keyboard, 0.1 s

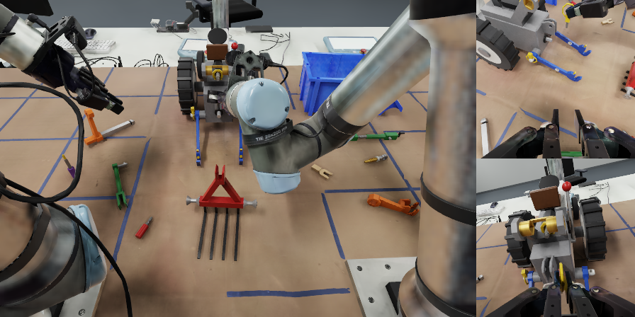R -18 386 615, -20 49 85, 97 20 11, 9. L -268 351 524, 56 79 24, 43 -3 -90, 22. Camera 562, 1 70 71, 100 -1 0

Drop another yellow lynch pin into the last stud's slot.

R> d4 f7 w11 l1 x9
